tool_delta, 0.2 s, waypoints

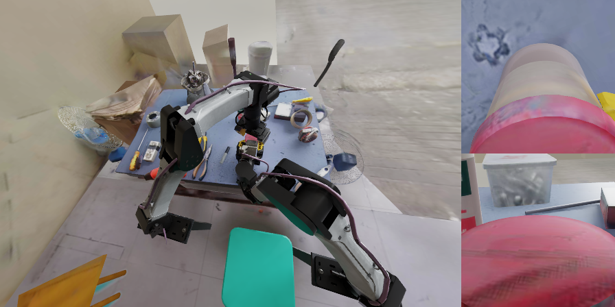R 33 516 334, 24 -1 97, 97 0 -24, 57. L 34 479 340, 1 100 0, 82 -1 -57, 76. Camera 568, -10 87 48, 99 12 0

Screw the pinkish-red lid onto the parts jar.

R500500500500500500485 L502499499500500482501
